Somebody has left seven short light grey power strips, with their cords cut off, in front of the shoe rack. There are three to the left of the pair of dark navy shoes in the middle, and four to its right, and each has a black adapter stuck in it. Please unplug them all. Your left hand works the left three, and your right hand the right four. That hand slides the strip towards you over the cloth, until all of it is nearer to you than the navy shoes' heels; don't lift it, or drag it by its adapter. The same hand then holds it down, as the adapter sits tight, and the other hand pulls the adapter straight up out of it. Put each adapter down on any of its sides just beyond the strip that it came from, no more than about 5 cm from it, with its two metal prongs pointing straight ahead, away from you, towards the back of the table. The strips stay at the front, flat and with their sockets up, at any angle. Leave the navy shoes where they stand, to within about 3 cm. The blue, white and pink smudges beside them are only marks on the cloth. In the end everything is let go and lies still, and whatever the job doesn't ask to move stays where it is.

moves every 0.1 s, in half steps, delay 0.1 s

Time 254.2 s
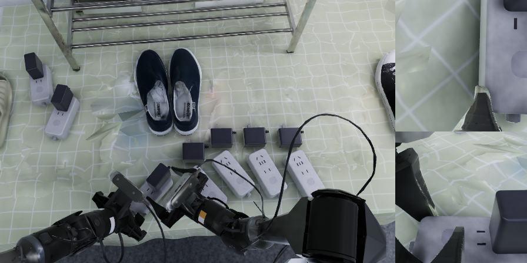C567 R481701303428541555561500579084 L466710289529589535577500436050

R487498509 L492504492
R492494506 L492504494
R494490504 L494504496
R496490502 L494504496
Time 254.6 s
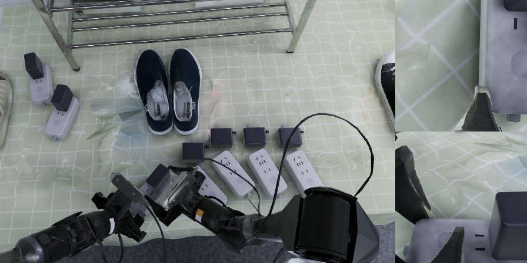C567 R479703304428541555561500580084 L465710289529589534577500436050

R496490502 L494504498
R496490502 L496504498
R496492502 L496502498
R498494502 L496502498
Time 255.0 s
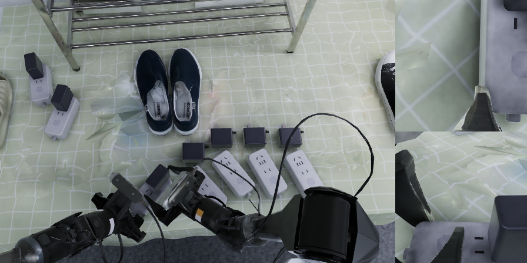C567 R479702304427540555560500580084 L465710289528590534577500436050

hold
hold
hold
R500500502500500502460 L498502500498498500490
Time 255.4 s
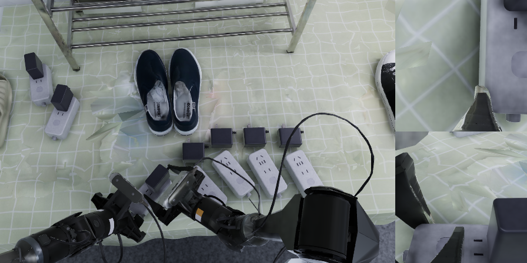C567 R479702304427540555560500580084 L465710289528590534577500436050

R500500506500500502460
R502500506500500500460
R500502500500500500460 L500504500
R498496498500500500460
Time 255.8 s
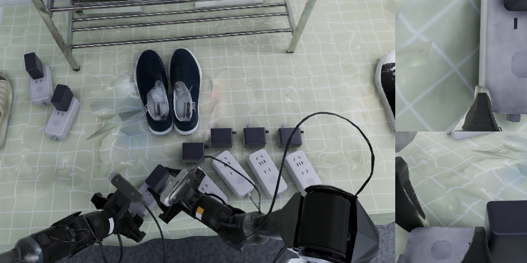C567 R479701305427539556561500580056 L465710289528590534577500436050

R498492498500500500460
R498484498
R498480498
R498478498
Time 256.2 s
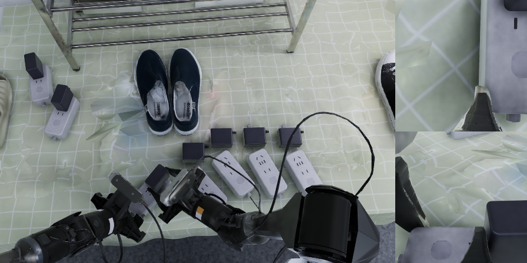C567 R479701305427540556561500579056 L465710289528590534577500436050

R498472498
R498468498
R496464500
R496466500
